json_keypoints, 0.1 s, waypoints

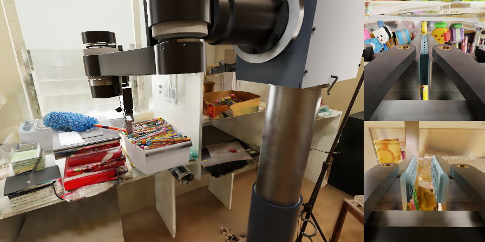R 656 -288 388, 96 -20 -19, -21 -98 1, 17. L 574 291 163, 0 -2 -100, 98 -18 1, 0. Camera -302 599 517, 78 -54 -33, -57 -82 0
{"right": {"points": [541.1, -264.0, 409.8, 660.2, -270.5, 387.4, 652.7, -306.4, 387.7]}, "left": {"points": [573.4, 292.7, 283.4, 583.5, 288.7, 163.4, 563.8, 292.3, 163.3]}}

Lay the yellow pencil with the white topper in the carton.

{"right": {"points": [542.2, -263.0, 410.9, 660.9, -270.3, 386.8, 653.2, -305.9, 387.0]}, "left": {"points": [573.2, 295.8, 283.9, 583.9, 291.3, 164.0, 564.3, 295.0, 163.8]}}
